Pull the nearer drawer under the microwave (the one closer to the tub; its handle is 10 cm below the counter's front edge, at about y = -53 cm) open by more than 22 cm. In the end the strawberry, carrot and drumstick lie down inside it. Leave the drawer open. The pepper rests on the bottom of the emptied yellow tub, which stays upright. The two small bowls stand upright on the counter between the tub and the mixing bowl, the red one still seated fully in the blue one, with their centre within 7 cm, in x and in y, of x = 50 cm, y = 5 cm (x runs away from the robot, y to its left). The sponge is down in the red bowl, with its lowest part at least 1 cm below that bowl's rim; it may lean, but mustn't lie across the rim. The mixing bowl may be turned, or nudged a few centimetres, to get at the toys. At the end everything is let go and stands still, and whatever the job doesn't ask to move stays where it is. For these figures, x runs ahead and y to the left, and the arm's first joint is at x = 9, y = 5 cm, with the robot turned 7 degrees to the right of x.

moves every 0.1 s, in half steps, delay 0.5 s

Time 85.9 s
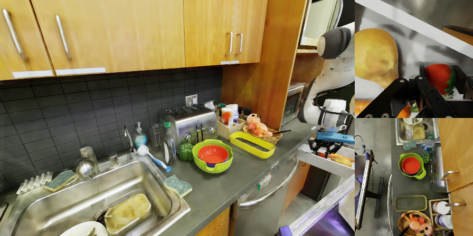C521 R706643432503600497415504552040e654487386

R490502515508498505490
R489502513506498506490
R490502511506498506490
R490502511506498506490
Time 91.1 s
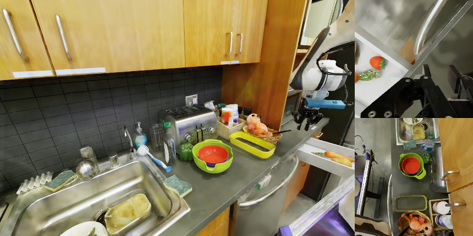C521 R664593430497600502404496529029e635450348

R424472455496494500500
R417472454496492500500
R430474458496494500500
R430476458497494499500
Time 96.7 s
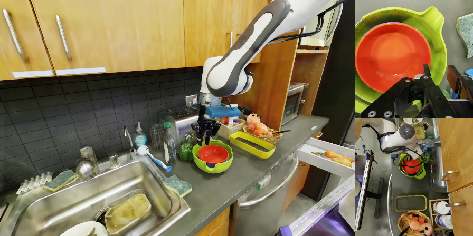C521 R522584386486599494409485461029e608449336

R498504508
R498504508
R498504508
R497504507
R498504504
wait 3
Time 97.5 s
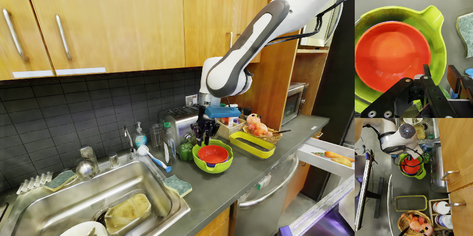C521 R522584386487599494409486461029e607449336

hold
hold
hold
hold
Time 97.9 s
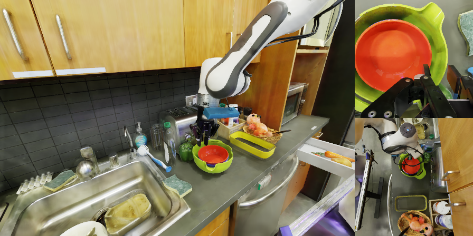C521 R521585387488599495408487462029e607450337

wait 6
R502524499498498504500
R500548500497498507500
R497576499496498509500
R496594500496498512500
R497590502494498510500
R498580504495498508500
R498566504499498505500
R494552506499498505500
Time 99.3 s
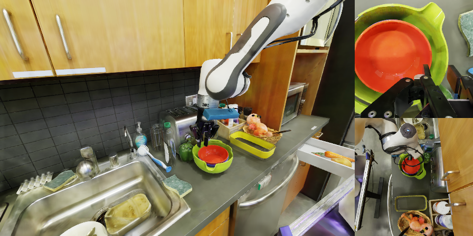C521 R521587387487599495408486463029e606451339

R494542506500498507500
R492534507
R492528507
R495526508
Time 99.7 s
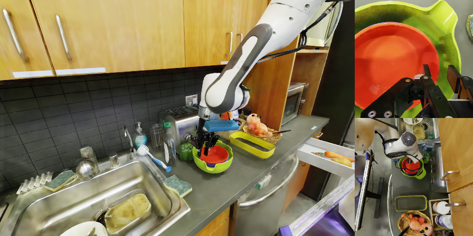C521 R522599386485599493409484463029e600454345

R498524508
R498524508
R501526509
R498520508
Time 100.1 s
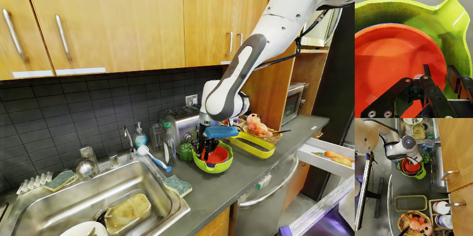C521 R522604386485599493409483462029e598457348

R498516508
R498512508
R500510507
R500510507
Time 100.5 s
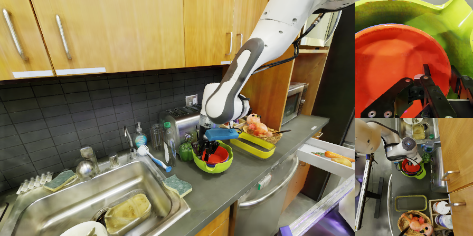C521 R522607386484599493409483462029e597458349

R499510505
R499508503
R499508503
R499506503
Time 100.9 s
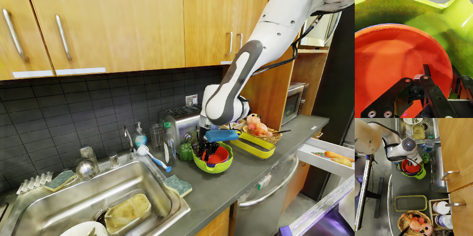C521 R522608386484598493409483462029e596459350

R499506503
R499506503
R499506503
R499506503
R499506503
R498504501
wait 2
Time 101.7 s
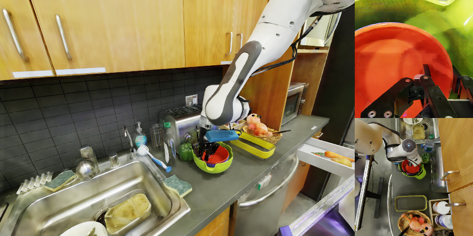C521 R522608387483598493409482462029e596459351

hold
hold
hold
R500500500500500500470
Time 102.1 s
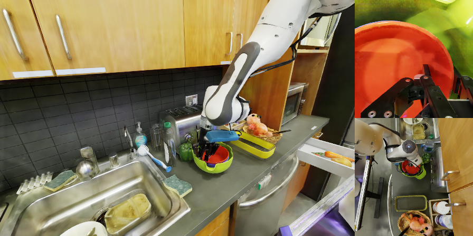C521 R522609387482598493410481462029e596459351

R500500500500500500470
R500500500499500498473
R506504494499502498477
R506504494499502498477
R506504494499502498477
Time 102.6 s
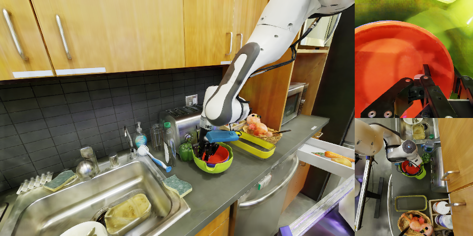C521 R522609387482598492410481462028e596459352

R506506494
R506504494
R506504494
R506504494
